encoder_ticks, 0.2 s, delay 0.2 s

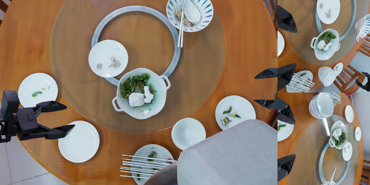R joints 38 -45 -38 -128 -16 18 80, 281 -295 207, 20 72 -67, 97 -24 2, 73. L joints 121 72 93 -113 62 6 -60, 276 337 212, 10 -79 -61, -86 -37 34, 74. Camera 169 123 1002, 19 -3 -98, -14 -99 0
2482,1535,1618,588,1864,2251,2962,73,3421,2873,3110,760,2753,2117,1365,74

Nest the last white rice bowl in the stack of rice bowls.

2477,1546,1601,600,1844,2270,2972,74,3421,2873,3110,760,2753,2117,1365,74
